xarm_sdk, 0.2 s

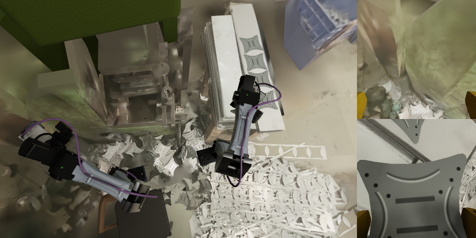R 134 -405 893, -2 -45 -89, -88 -42 23, 83. L 211 433 1016, 73 45 -50, 52 -85 -1, 93. Camera -92 -11 1748, 30 -8 -95, -26 -97 0
right.set_servo_cartesian([134.4, -404.8, 892.7, 165.5, -22.8, -58.5])
right.set_gripper_position(763)
left.set_servo_cartesian([210.8, 432.9, 1015.9, -179.1, -59.7, 30.7])
left.set_gripper_position(850)

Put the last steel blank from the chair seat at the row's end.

right.set_servo_cartesian([130.0, -474.1, 883.9, 173.1, -36.0, -79.6])
right.set_gripper_position(660)
left.set_servo_cartesian([211.0, 432.8, 1015.9, -179.2, -59.8, 30.8])
